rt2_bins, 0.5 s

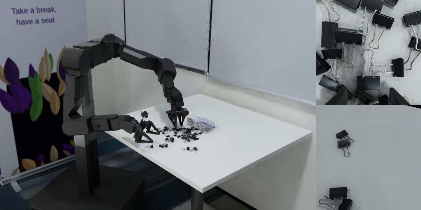R 447 -230 69, 94 0 -34, 0 -100 0, 99. L 499 18 39, 16 -6 -99, -62 -78 -6, 38. Camera 987 -1670 802, -32 88 -34, 94 34 0

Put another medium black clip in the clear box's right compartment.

0 128 128 128 128 128 128 2 128 128 126 128 128 128 157
